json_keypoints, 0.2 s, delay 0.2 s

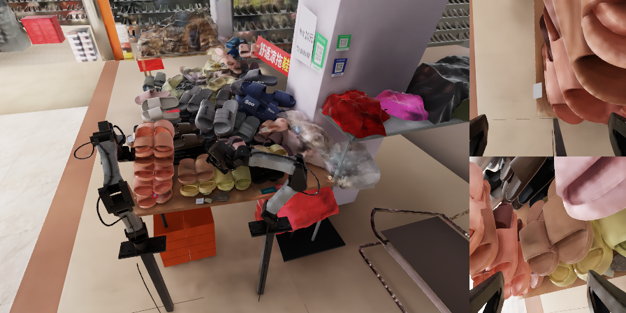R 213 -66 298, 76 32 -57, -20 -71 -67, 68. L 272 360 324, 50 3 -87, 1 -100 -3, 98. Camera -690 -4 1072, 76 -14 -64, -18 -98 0
{"right": {"points": [122.4, -105.3, 365.9, 222.0, -35.0, 327.6, 204.7, -97.7, 268.5]}, "left": {"points": [212.3, 356.8, 427.6, 272.6, 301.2, 321.9, 271.7, 419.4, 325.4]}}

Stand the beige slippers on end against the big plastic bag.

{"right": {"points": [103.6, -52.5, 326.6, 215.5, 5.1, 308.7, 195.0, -37.2, 239.5]}}
